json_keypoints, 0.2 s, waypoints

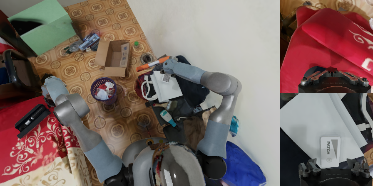R 629 -223 149, 27 -15 -95, 48 88 0, 77. L 471 678 224, -15 55 -82, -73 -63 -29, 0. Camera 116 87 1230, 34 -5 -94, -16 -99 0
{"right": {"points": [596.4, -204.5, 262.7, 605.8, -265.1, 148.8, 652.6, -180.5, 148.7]}, "left": {"points": [489.0, 612.3, 323.0, 464.1, 671.8, 221.3, 478.6, 684.3, 227.0]}}

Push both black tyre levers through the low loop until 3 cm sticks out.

{"right": {"points": [596.2, -204.6, 262.7, 605.4, -265.6, 148.8, 652.6, -180.1, 148.7]}, "left": {"points": [489.3, 611.1, 320.8, 464.2, 670.6, 219.1, 478.8, 683.1, 224.8]}}
